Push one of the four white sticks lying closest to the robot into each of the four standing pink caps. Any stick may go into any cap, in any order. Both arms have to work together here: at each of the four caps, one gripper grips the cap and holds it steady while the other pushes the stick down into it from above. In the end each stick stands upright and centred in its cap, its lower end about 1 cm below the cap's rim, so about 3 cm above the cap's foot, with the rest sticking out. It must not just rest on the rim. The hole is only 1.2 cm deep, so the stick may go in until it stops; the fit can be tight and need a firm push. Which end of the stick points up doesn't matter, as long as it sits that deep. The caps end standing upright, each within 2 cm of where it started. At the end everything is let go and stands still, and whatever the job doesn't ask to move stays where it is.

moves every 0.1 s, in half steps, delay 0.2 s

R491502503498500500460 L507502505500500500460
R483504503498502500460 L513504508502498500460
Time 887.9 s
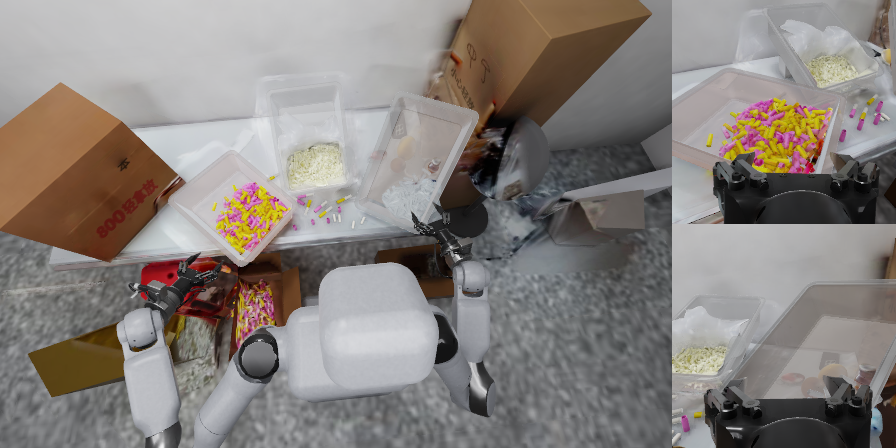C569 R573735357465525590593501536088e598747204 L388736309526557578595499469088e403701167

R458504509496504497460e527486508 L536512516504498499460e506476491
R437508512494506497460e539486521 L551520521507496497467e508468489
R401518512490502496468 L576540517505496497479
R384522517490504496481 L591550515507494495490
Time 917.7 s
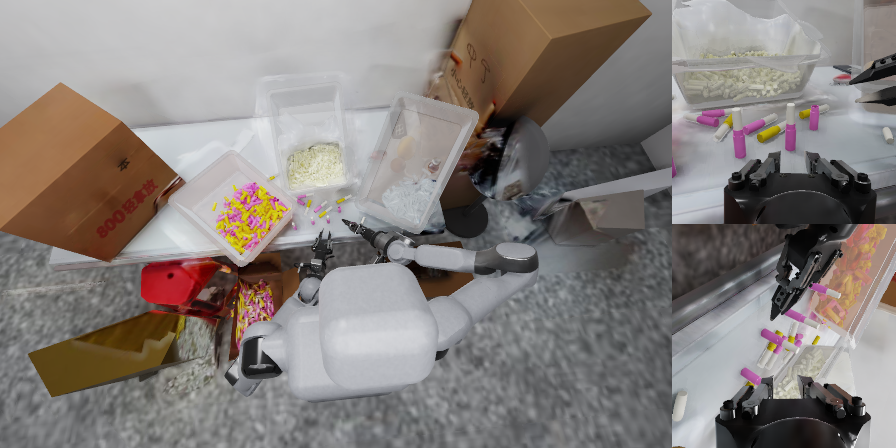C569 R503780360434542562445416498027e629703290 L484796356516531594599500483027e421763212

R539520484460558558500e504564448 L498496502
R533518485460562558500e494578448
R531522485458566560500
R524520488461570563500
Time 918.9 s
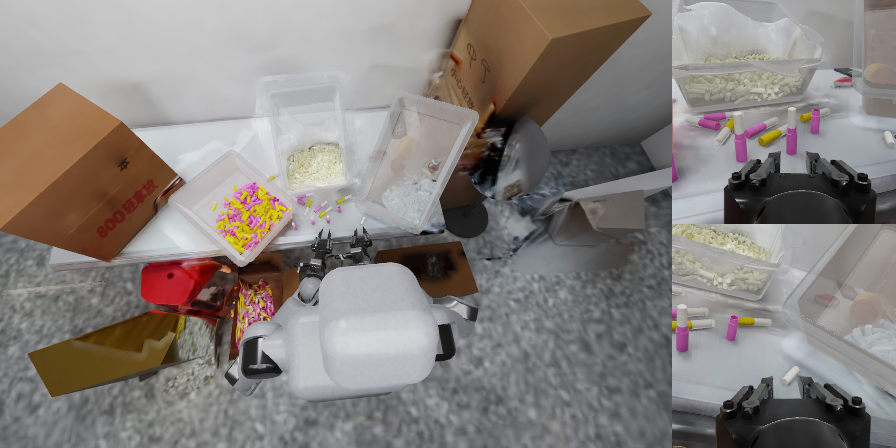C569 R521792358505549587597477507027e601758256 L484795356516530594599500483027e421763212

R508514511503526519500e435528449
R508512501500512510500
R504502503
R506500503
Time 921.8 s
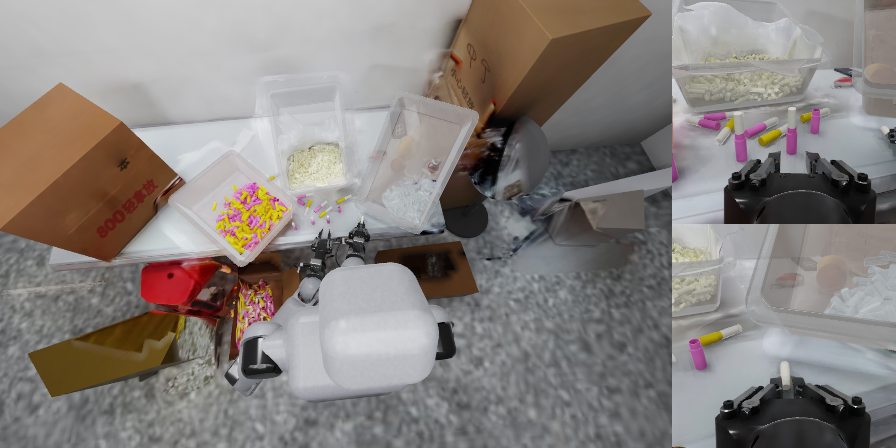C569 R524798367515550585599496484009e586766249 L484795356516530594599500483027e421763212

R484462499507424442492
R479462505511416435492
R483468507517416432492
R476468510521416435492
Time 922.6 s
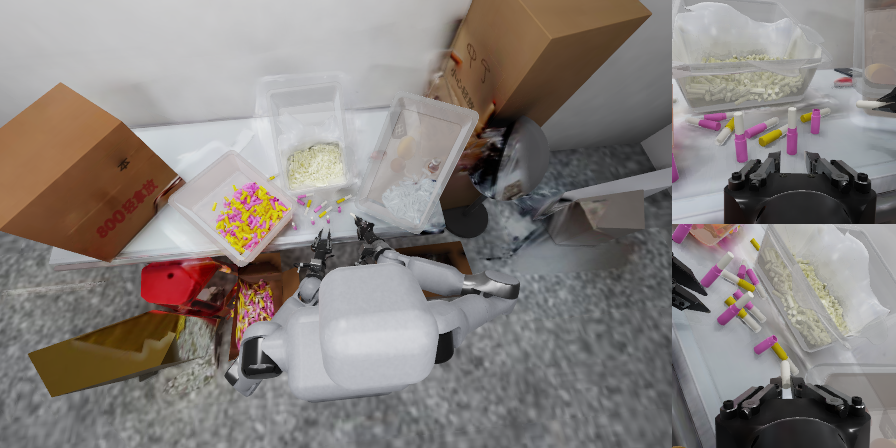C569 R514786367458544579529424558009e626727276 L484795356516530594599500484027e421763212

R479484527532430438492 L528500513500496500500
R481484529534434439492 L530500517500494500500
R483486532534436441492 L535500520502494498500
R477486529532434440492 L531500523502492500500
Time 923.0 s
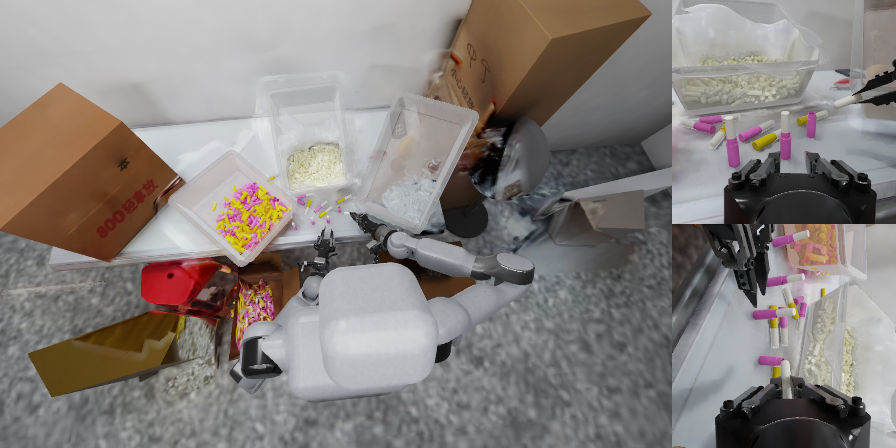C569 R508783370441551562463414536009e628712286 L487795358514530594599500486027e425765214

R479486531532434440492e471484552 L532502526502492500500
R479488529532434442492e465486555 L532500528502494498500e523516542
R479490527531432446492 L525502531502494498500e515514547
R481492527529430446492 L525502532502494500500
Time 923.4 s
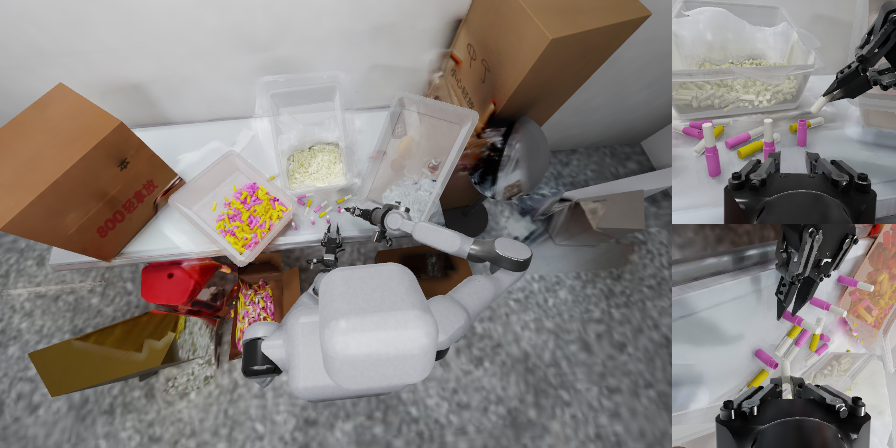C569 R503781374439566544423437487009e623706297 L493794363508528596600500491027e434769218

R486498526528428450492 L523504532502492500500
R486502524528424452492 L519504532502492500500e517510547
R495510517525430459492 L514506529502494500500e502506551
R493508515521434469492 L512504528502496500500
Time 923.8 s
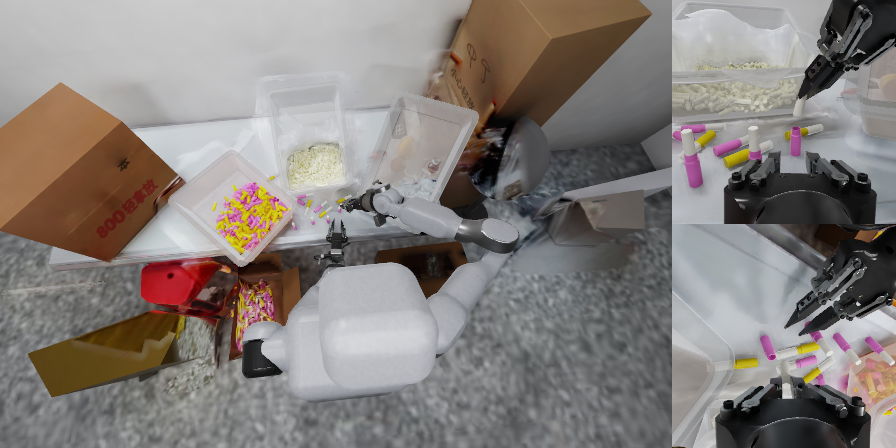C569 R498781377447580529428476435009e614699310 L497794369502526596600500497027e438771226

R502512511513454480492e462432536 L507508517
R503508509510472487492e469434525 L504506511e489500531
R507504507505488493492 L501504504e484498526
R504502503 L503498505
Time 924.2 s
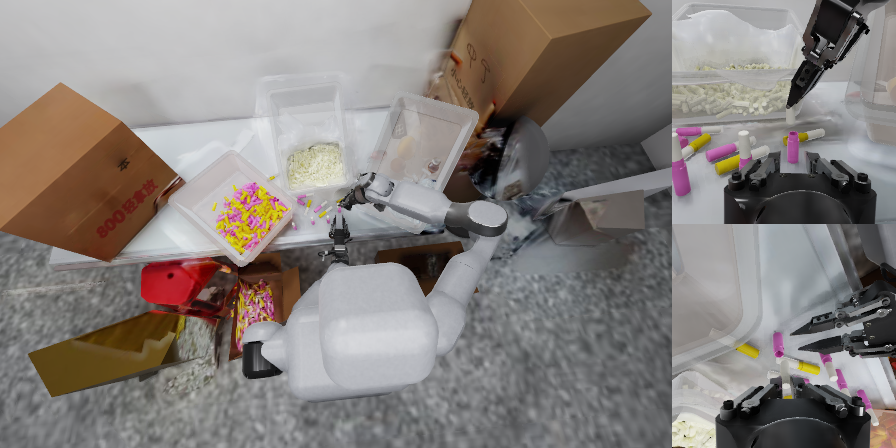C569 R497782379453586519459498409009e605689319 L498795373499525597600500501027e439772232

L506502501
hold
hold
hold
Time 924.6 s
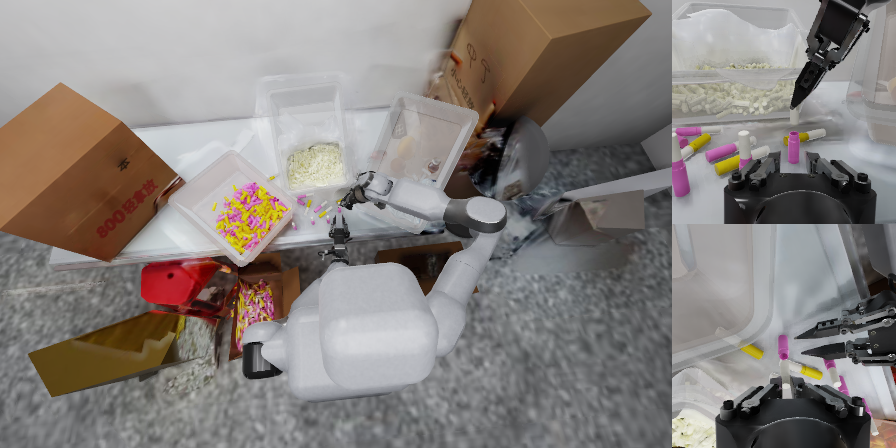C569 R497783380454587519462500408009e603686320 L498795374500525597600500500027e437772235

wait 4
L500502512
L502506525
L501508533
L498510534e491496545
L496508524e481494543
L497502516
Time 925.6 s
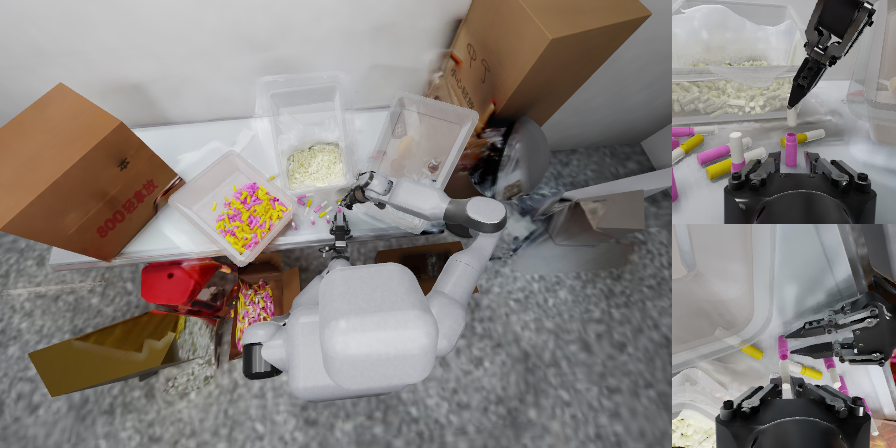C569 R497783379454587519462500408009e603686320 L499797378500526597600500500027e438772239

L501502506500500500473
L500502502500498500473
L500500500500498500483e485496518
L498500500500500500487e483494517
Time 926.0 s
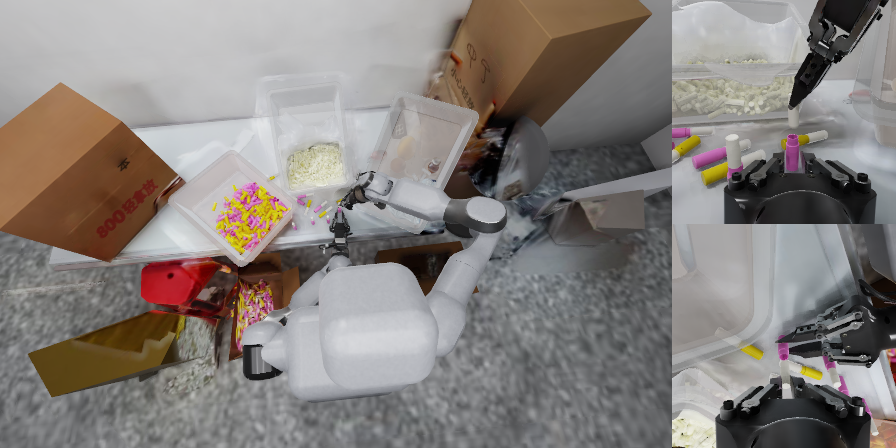C569 R497783379454587519462500408009e603686320 L498798381500526597600500501016e436771244

L500498502502502502487
L500498500502500500487
hold
hold
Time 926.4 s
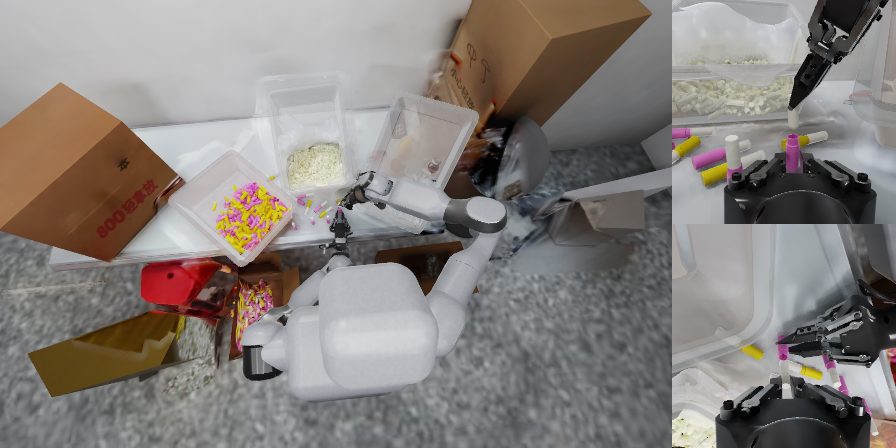C569 R497783379454587519462500408009e603686320 L499797381499525597600500501014e435771246

hold
hold
hold
hold
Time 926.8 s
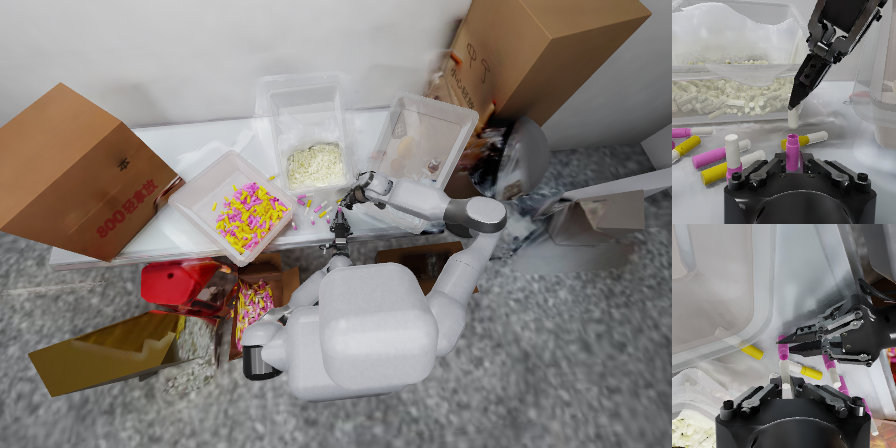C569 R497783379454587519462500408009e603686320 L498797381499525597600500501014e435771246

hold
R500506500
R500514500
R500516500
R500516500e484474510
R498514502e482468511
R502514502
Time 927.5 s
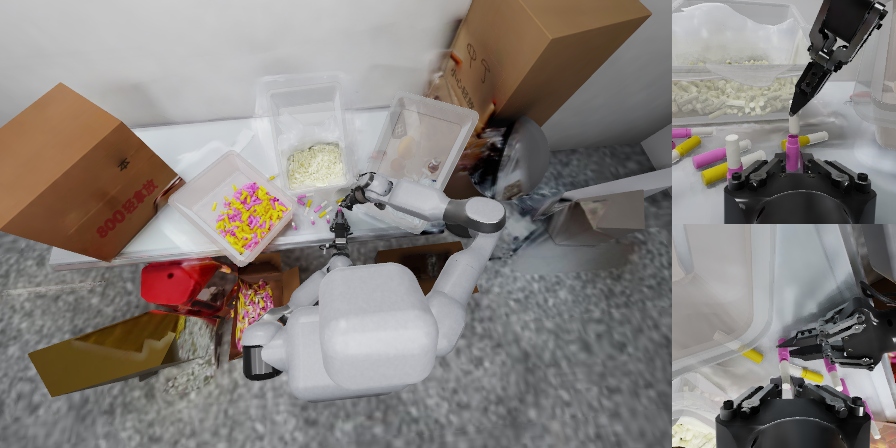C569 R497785379454587519461499408009e603686320 L498797381499525597600500501015e435771246

R500516500
R498516500
R500512500e489486506
R500506500e491484505
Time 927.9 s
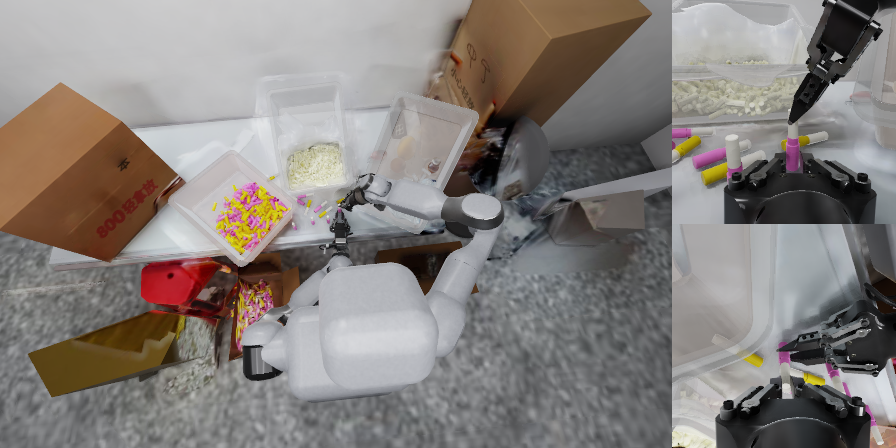C569 R497787380454587519461500408009e600683322 L498797381499525597600500501015e435771246

hold
hold
hold
R500500500500500500515 L500500500500502500515
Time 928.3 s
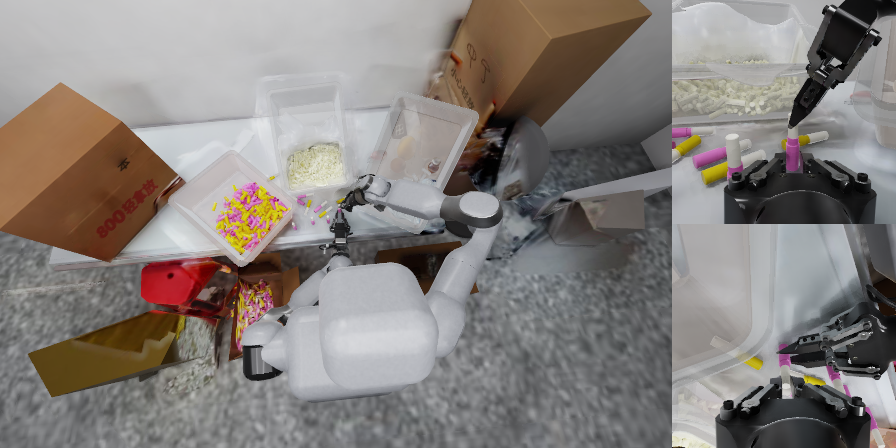C569 R497789380454587519461500408009e599681322 L498798381499525597600500501015e435771246

R500500500500500500515 L500500500500502500515
R505490497500500500513 L501498492500500500512
R507482495e500470498 L502496486e482494509
R518456491e514452488 L504492466e474494498
R527436484 L503484456
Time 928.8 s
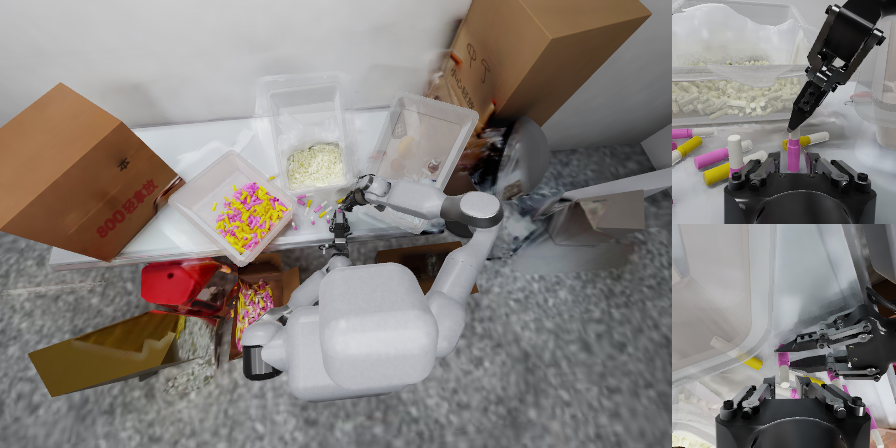C569 R498788379454587519461499408023e600680322 L498797380499525597600500501028e434770245

R532426479 L504482448
R529426474 L503482448
R519446481e518452475 L502488462
R510466489e502456486 L504492476
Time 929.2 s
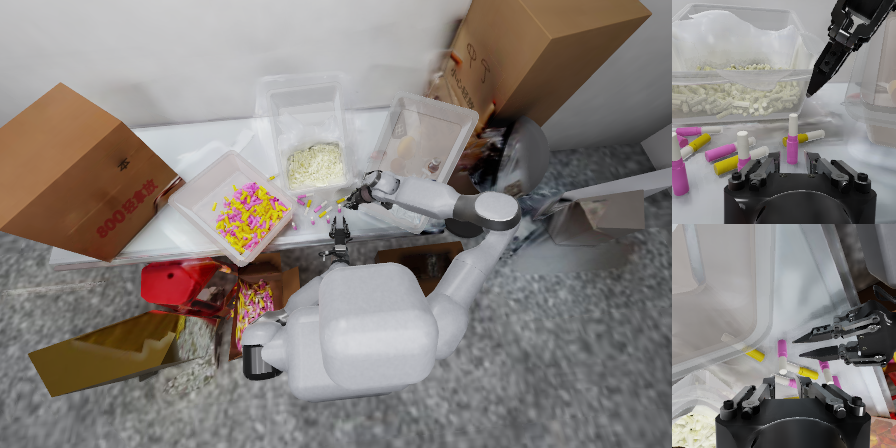C569 R504775376454587519461500408023e605671317 L498794372499525597600500501028e430770243

R505488493 L500498488
R499496496 L501500494e491498507
R499500496 Le492498509
hold
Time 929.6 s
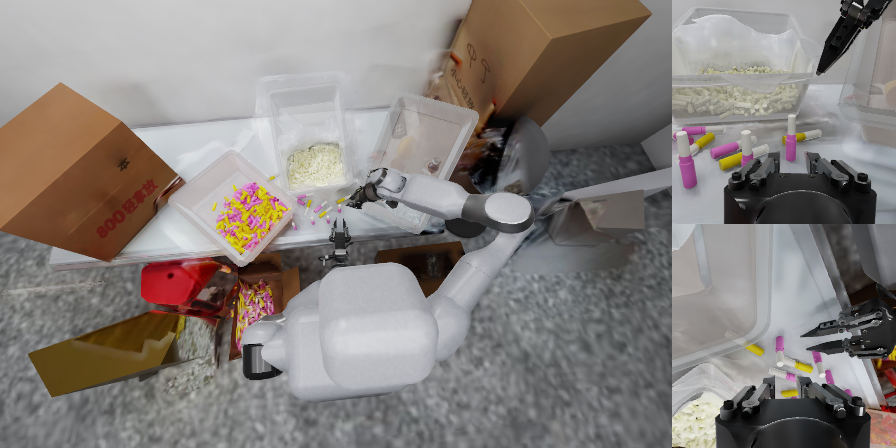C569 R506769375454587519461500408023e607665314 L498793368499525597600500501028e428769240

hold
hold
hold
hold
